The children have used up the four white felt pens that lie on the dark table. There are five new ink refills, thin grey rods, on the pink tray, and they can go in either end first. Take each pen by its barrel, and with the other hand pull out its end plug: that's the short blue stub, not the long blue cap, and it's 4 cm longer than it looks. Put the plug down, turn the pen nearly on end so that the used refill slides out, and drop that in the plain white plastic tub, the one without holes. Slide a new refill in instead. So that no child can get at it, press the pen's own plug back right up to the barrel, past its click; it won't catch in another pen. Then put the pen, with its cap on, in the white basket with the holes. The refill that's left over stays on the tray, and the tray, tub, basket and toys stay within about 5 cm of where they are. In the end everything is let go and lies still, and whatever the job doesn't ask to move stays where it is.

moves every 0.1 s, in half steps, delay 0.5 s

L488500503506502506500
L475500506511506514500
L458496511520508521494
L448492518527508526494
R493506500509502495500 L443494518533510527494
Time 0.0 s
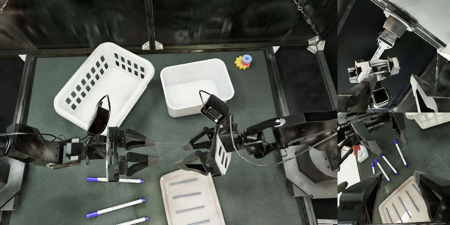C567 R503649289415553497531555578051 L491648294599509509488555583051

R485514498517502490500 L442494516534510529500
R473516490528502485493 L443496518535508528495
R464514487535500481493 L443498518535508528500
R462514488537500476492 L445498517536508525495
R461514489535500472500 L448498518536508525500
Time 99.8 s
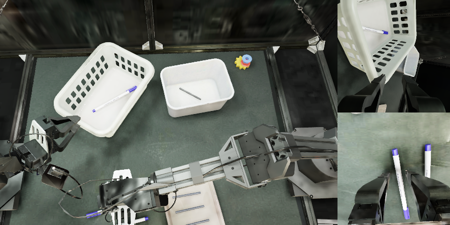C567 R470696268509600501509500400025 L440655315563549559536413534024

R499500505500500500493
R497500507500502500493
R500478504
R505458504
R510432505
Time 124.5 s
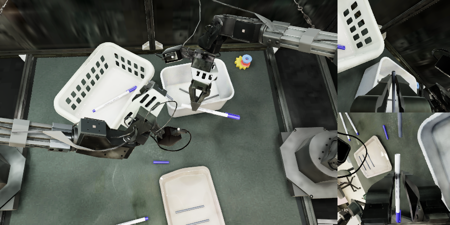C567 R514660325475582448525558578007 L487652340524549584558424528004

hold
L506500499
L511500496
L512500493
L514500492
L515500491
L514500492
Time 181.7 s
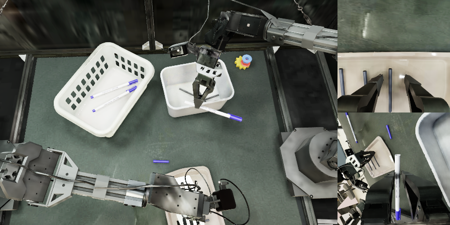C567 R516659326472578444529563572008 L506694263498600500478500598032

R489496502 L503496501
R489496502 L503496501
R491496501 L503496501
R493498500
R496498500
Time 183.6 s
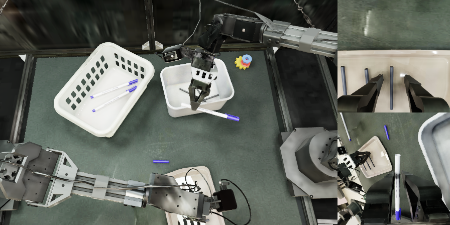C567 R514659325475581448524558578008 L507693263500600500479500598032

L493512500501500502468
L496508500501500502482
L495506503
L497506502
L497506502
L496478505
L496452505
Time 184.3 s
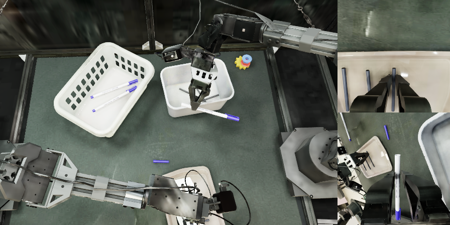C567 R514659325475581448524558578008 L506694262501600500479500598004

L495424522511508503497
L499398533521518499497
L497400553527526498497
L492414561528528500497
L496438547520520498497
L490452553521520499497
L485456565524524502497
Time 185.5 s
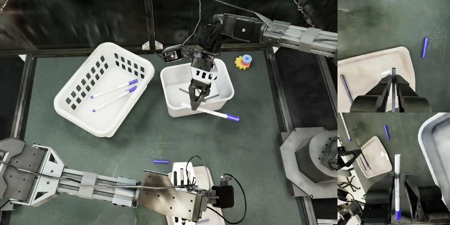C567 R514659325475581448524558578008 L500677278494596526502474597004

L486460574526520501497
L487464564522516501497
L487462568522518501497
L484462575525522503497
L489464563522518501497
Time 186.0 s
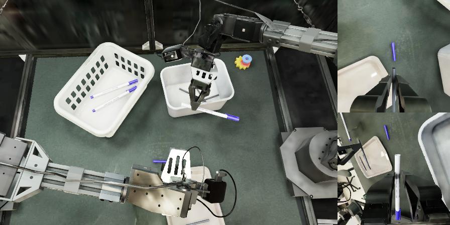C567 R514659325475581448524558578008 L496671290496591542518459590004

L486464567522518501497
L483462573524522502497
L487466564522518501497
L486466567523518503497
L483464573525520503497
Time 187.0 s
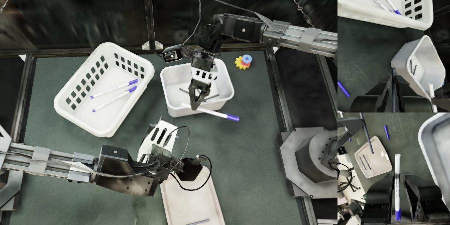C567 R514659325475581448524558578008 L488660316508571570546435560004

L485470565524520504497
L486472562523518503497
L496478556517512501497
L507482547513508502497
L512486539508506502497
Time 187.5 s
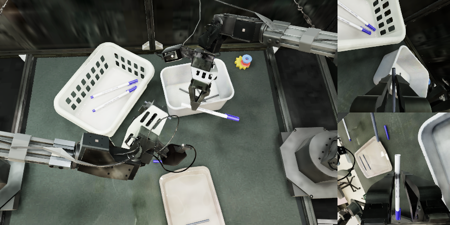C567 R514659325475581448524558578008 L485654328517559579556428541004

L510490532505504501497
L511496519
L516500507
L521504499
L522506498
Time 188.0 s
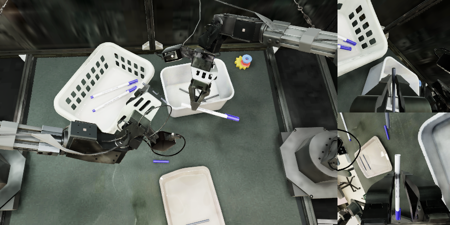C567 R514659325475581448524558578008 L484650339524550583561426527004

L523508495
L522506494
L517506494
L514504496
L511502498
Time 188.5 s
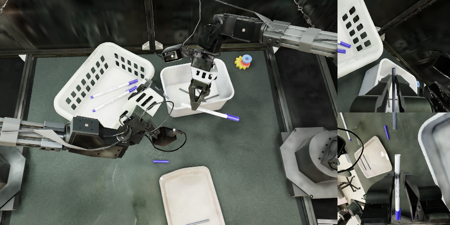C567 R514659325475581448524558578008 L486649340525549583561425525004

L511504498
L509504499
L508502498
L506500499
hold
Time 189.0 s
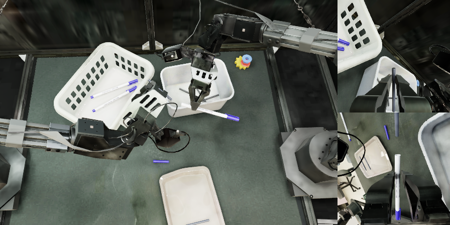C567 R514659325475581448524558578008 L487650340525549584561425525004

hold
hold
hold
L505502497
L510502494
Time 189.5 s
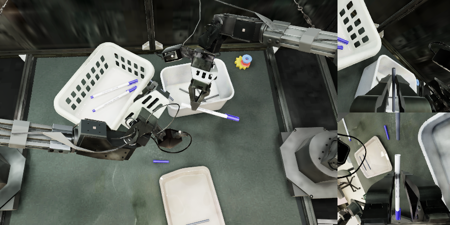C567 R514659325475581448524558578008 L489650340525549584561425525004

L514504492
L515504491
L510502494
L510502494
L510502494
L509502495
L505502497
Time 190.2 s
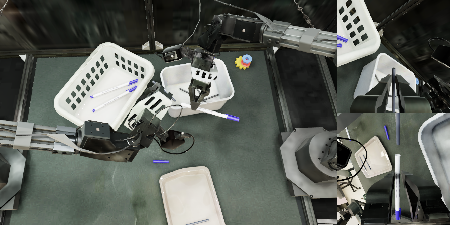C567 R514659325475581448524558578008 L491651338525549584561425525004

hold
hold
hold
L501498497
L502498496
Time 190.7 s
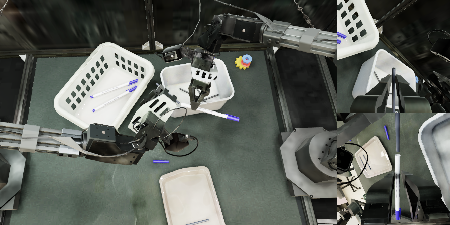C567 R514659325475581448524558578008 L493651337525549584561425525004

L504498495
L504500495
L505500497
L505500497
L507500496
L507500496
L504498495501498497497
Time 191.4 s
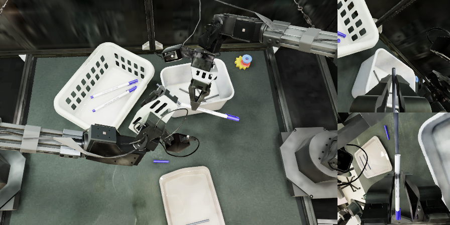C567 R514659325475581448524558578008 L493651337525549584561425525004

L502496496
L501496497499496494497
L502496496498496492497
L502498496497496488497
L502500499496494486497
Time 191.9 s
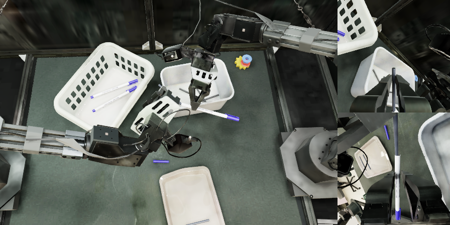C567 R514659325475581448524558578008 L494651336525549584561425525004

L501502497496492481497
L500506496494490475497
L498510492493486469497
L498514489492486467497
L501512490493486469497
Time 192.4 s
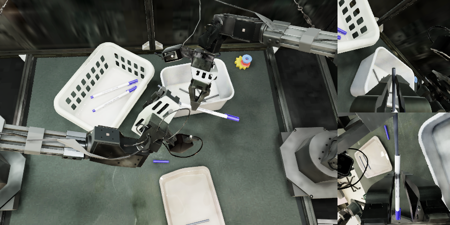C567 R514659325475581448524558578008 L494652336524549584557423529004

L504512491495488473497
L504508491495492477497
L506506491497492479497
L510506489497492479497
L511506491498492480497
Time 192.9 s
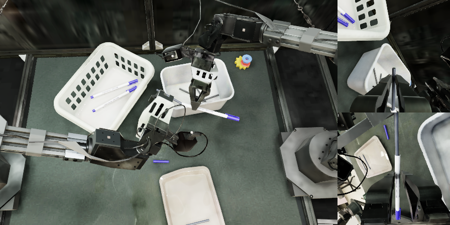C567 R514659325475582448525558578008 L493655335524550583536416540004

L509504492497496488497
L505500497499498494497
hold
hold
hold
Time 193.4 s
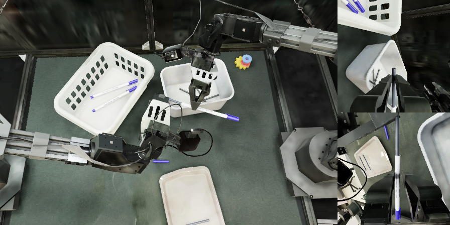C567 R514659325475581448524558578008 L494657333525549583519413545004

hold
hold
hold
hold
L517498497
L531500493
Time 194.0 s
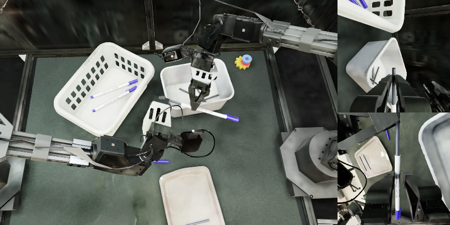C567 R514659325475581448524558578008 L495658333526549583517413546004

L539500488
L541500487502502503497
L538500489
L533502492
L519500496
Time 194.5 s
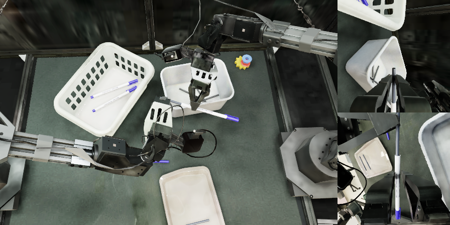C567 R514659325475581448524558578008 L497658332526549583516413546004

L508500498
L503500501500502500517
L503500501500502500517
L502500499500502500512
hold
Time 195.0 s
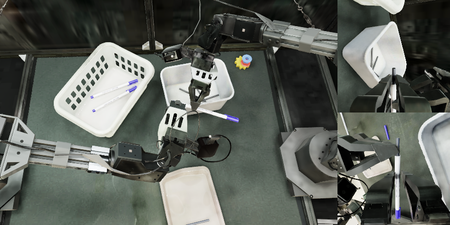C567 R514660325475582448524557578008 L505658330526548584517412545004

hold
hold
hold
L478490490
L457480479
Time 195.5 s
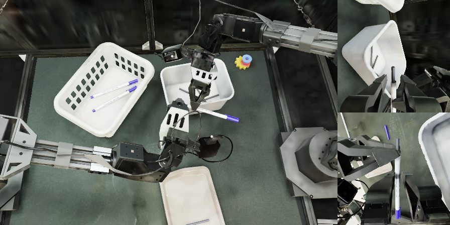C567 R514659325475581448524558578008 L505658330526548584517412545019

L442482470483496503500
L437488465470492504500
L449510465459488506505
L460530461457488507505
L472542458457488507500
L480542459456486505500
L485540460455486504500
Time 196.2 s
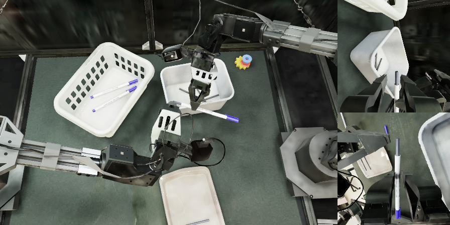C567 R514659325475581448524558578008 L497657324523558578518418555020

L486540462455486504500
L489542462456486505500
L491544459455488506500
L489550458455488506500
L489552458456488508500
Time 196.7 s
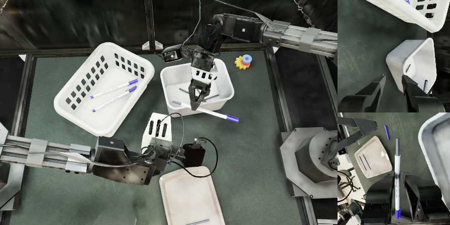C567 R514659325475581448524558578008 L491666315514579560516438577024

L491554461456486508500
L491556461455486506500
L493556469459488506500
L497554479464490506500
L496552486468492505500
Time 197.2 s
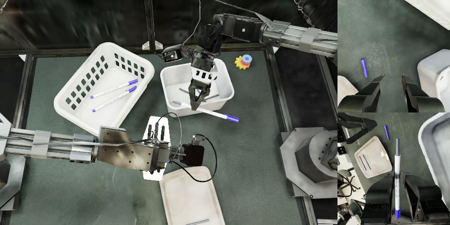C567 R514659325475581448524558578008 L488676304505595529509470595024

L499534491480494502500
L501528497489498502500
L501528497
L500530500
L499526503
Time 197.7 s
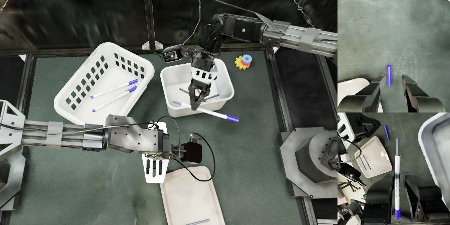C567 R514659325475581448524558578008 L486686298499600504502496600024

L498526501
L495528499
L491530501
L492524502
L492520502
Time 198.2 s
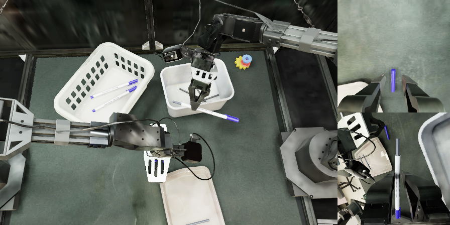C567 R514659325475581448524558578008 L487690298500600502501498600024

L494514501
L492512502
L494512501
L494512501
L494510501
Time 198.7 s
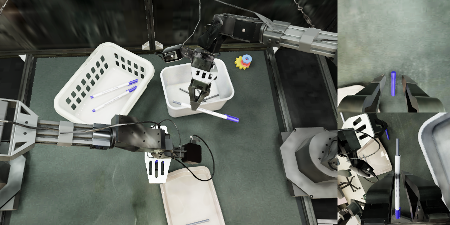C567 R514659325475581448524558578008 L487692298500600502502498600024

L497506502
hold
hold
hold
hold
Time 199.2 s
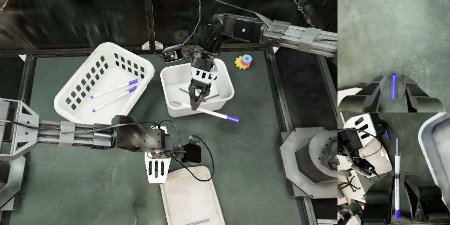C567 R514659325475581448524558578008 L487694298499600501502499600024

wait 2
L497504499
L498506501
L499506498
L498504501
L497502499500500500476
L497502499500498500476
L498502501500500500488
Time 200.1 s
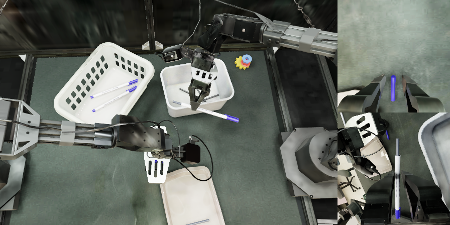C567 R514659325475581448524558578008 L487695298499600500502500600024

L498502501500500500495
L498502501500500500495
L497502499500500500495
L498478501504500500495
L498454504506500499495
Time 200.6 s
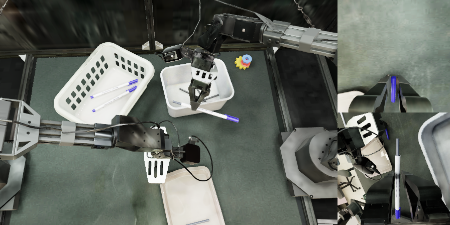C567 R514659325475581448524558578008 L487695298499600500502500600006

L497432511521506497495
L501416513534510491495
L499416522543512490495
L495422526543514490495
L493432542544514492495
L490440553546512491494
L490444557545512489495
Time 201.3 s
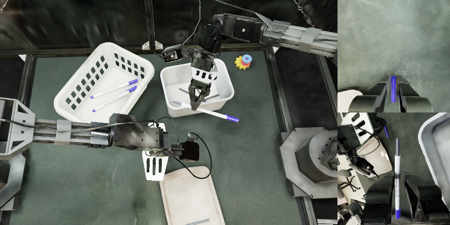C567 R514659325475581448524558578008 L485688301499599511503489599006

L492446556545512489495
L492446556545514489495
L492446556545514489495
L492446556545514489495
L494446555545514489495
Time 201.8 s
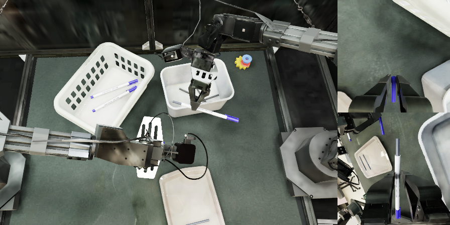C567 R514659325475581448524558578008 L483677311506590543512457589006

L494448555545514489495
L495448557545514489495
L512446551540512490494
L526446547534508491495
L527460530522504494495
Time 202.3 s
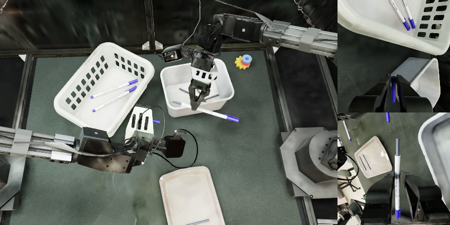C567 R514659325475581448524558578008 L480667326516569571518428567007

L525476515511500496495
L525484503504498495495
L523486500
L522486498
L521488497
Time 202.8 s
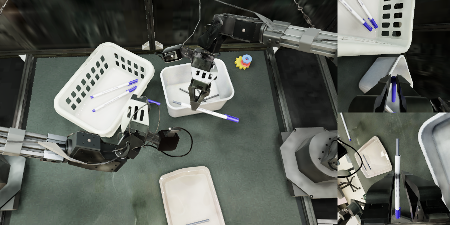C567 R514659325475581448524558578008 L482659335525551583520414547007

L517490497
L512490497
L510492497
L508492498
L508492498
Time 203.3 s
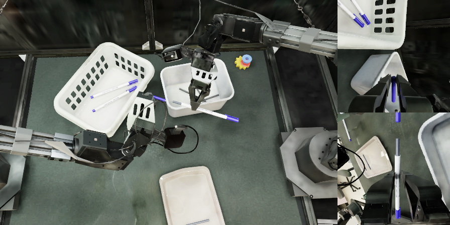C567 R514659325475581448524558578008 L485658335525550583519413546007

L508492498
L505492497
L505494497
L502496496
L502498496
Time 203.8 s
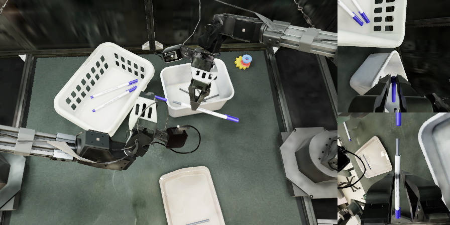C567 R514659325475581448524558578008 L486658335525550583519413546007

hold
hold
hold
hold
L502496503504508511494
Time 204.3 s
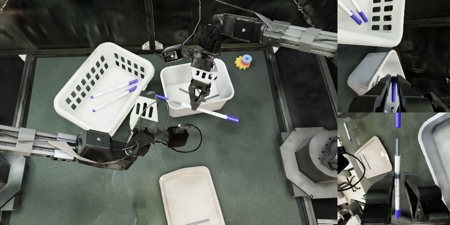C567 R514659325475581448524558578008 L487657335525549584518413546007

L503492505507516524494
L507490508509520530494
L507486508509520530494
L510484508509520530494
L511482510510520532494
L512484512507518531494
L513484513507518531494
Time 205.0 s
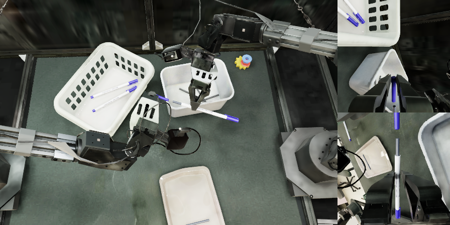C567 R514659325475581448524558578008 L488657335526549584531414540007

L512492512504510519494
L513498506502504508494
L513504502
L513504499
L512502497
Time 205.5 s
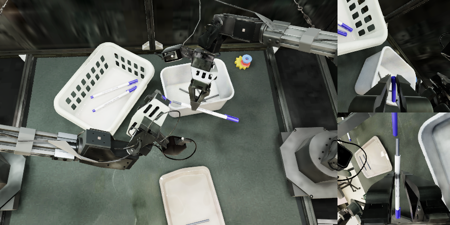C567 R514659325475581448524558578008 L491654335527549583558423527007

L514502496
L510502497
L510502494
L512502493
L510502494
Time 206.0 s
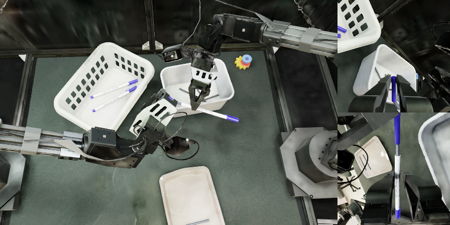C567 R514659325475581448524558578008 L494654336527549583560424525007

L507502496
hold
hold
hold
hold
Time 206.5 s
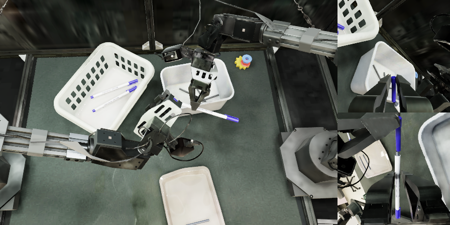C567 R514659325475581448524558578008 L497654335527549583560424525007

hold
hold
L500498500
hold
L502496499
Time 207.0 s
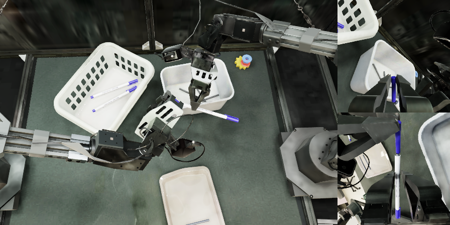C567 R514659325475581448524558578008 L497654335527549583561424525007

L502496499
L503498498
L505500497
L507500496
L506500494
L504500495499498498494
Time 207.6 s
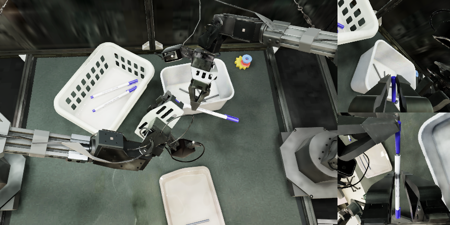C567 R514659325475581448524558578008 L497654335527549583561425525007

L502498496498496497494
L501500497497494490494
L501498497496494486494
L500502496495490480494
L498504497493488476494
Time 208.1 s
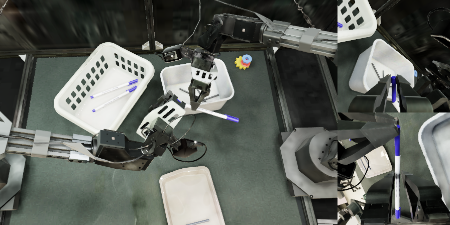C567 R514659325475581448524558578008 L498653334527549583560424525007

L499504494493486474494
L498506492493484469494
L499510491492482467494
L502510492492482467494
L501506495497490479494
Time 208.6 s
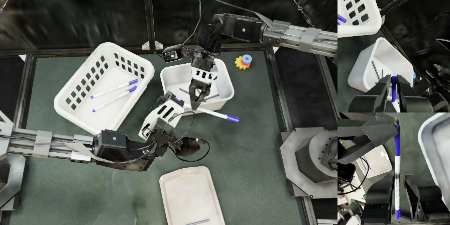C567 R514659325475581448525558578008 L498654334526550582550420533007

L503504493497492483494
L504504495497492483494
L508506493498494485494
L510504494498496489494
L510500497500498493494
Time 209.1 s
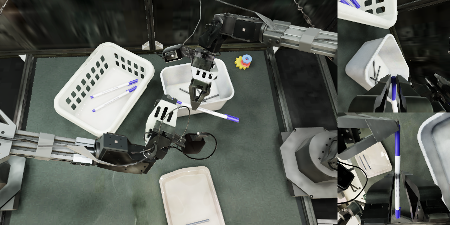C567 R514659325475581448525558578008 L497657333526550582526414544007

L505500497
hold
hold
hold
L514500496
